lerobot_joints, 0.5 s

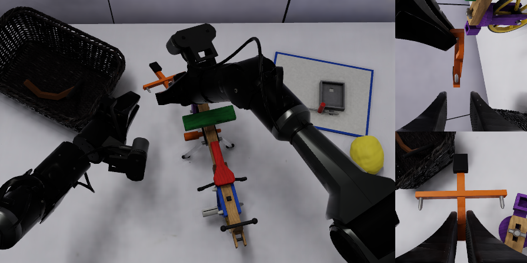R joints 36 124 -109 18 45 -2, 446 55 179, 38 52 -77, 50 -81 -30, 7. L joints -16 89 -38 29 -31 73, 408 132 184, 83 -46 -31, -26 17 -95, 20. Camera 28 14 931, 40 0 -92, 1 -100 0
{"right_j1.pos": 36.3, "right_j2.pos": 123.8, "right_j3.pos": -108.8, "right_j4.pos": 18.3, "right_j5.pos": 45.5, "right_j6.pos": -2.1, "right_grip.pos": 7, "left_j1.pos": -16.2, "left_j2.pos": 89.1, "left_j3.pos": -37.8, "left_j4.pos": 29.1, "left_j5.pos": -31.5, "left_j6.pos": 73.5, "left_grip.pos": 20}

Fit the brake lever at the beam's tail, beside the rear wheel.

{"right_j1.pos": 37.4, "right_j2.pos": 123.3, "right_j3.pos": -108.2, "right_j4.pos": 17.0, "right_j5.pos": 44.2, "right_j6.pos": -1.1, "right_grip.pos": 0, "left_j1.pos": -16.2, "left_j2.pos": 89.1, "left_j3.pos": -37.8, "left_j4.pos": 29.1, "left_j5.pos": -31.5, "left_j6.pos": 73.5, "left_grip.pos": 20}
